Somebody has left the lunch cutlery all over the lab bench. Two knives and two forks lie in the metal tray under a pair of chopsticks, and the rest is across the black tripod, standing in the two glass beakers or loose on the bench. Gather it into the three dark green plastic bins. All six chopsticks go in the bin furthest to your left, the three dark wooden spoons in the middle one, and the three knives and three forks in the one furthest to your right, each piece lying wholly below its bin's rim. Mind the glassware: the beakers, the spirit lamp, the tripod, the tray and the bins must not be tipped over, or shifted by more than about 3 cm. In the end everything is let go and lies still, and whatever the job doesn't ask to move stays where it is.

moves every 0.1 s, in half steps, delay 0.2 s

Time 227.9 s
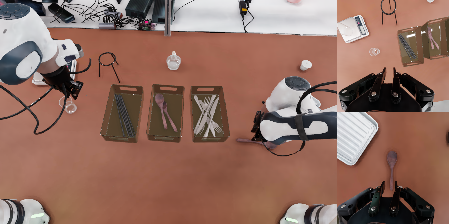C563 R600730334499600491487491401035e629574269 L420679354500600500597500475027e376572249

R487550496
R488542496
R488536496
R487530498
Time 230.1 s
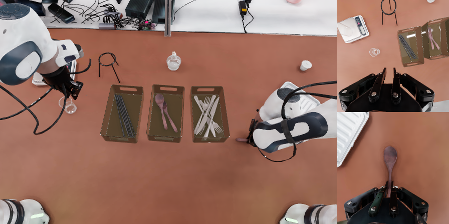C563 R599741333499600492485491402012e624578279 L420679354500600500597500475027e376572249

R496508498
R504476488494498499490
R506444479490498497490
R506414483492498498490
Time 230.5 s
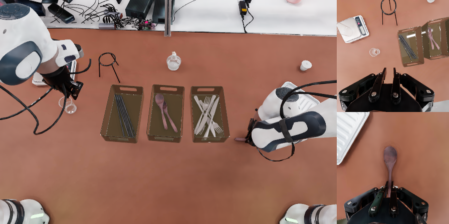C563 R598741334498600491485491401012e624578278 L420679354500600500597500475027e376572249

R504386493
R506402496
R510428494
R513458491
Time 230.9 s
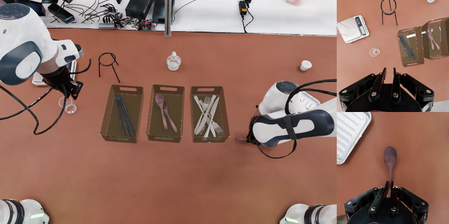C563 R597732333499599487486487402012e626576273 L420679354500600500597500475027e376572249

R515478487
R516486486
R516486486
R516486486
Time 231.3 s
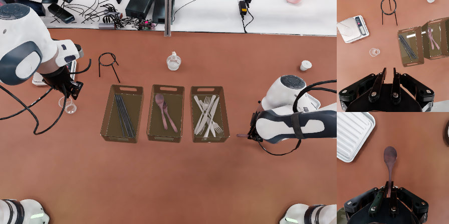C563 R596728333498599488486488402012e628574268 L420679354500600500597500475027e376572249

R516486490
R515486492
R514486494
R514486494
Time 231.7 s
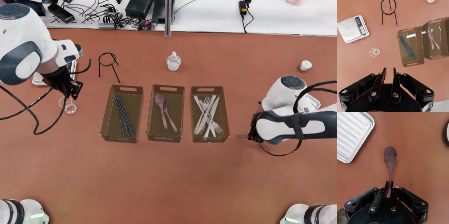C563 R597728332498599487486487402012e629574267 L420679354500600500597500475027e376572249

R514486494
R513488495
R511490496
R508494497
R505498498
R504500500
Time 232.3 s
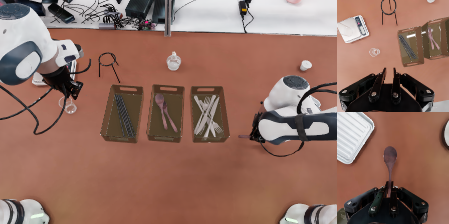C563 R598726332499599488486488402012e629573265 L420679354500600500597500475027e376572249

R504502502
R504502502
R504502502
hold
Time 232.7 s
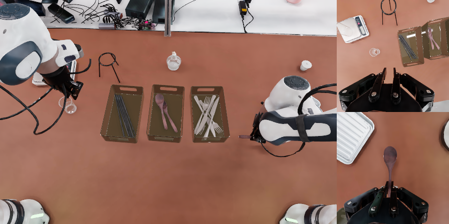C563 R598726331499599488486488402012e630573264 L420679354500600500597500475027e376572249

hold
hold
hold
hold
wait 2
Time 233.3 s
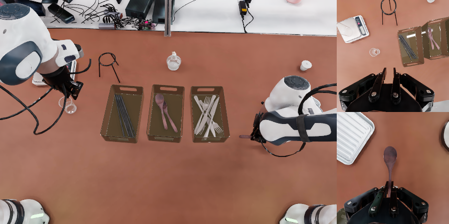C563 R598726332499599488486488402012e630573264 L420679354500600500597500475027e376572249

R487482503502496501490
R477460506502490501490
R462444510503482504490
R448432515503478504490
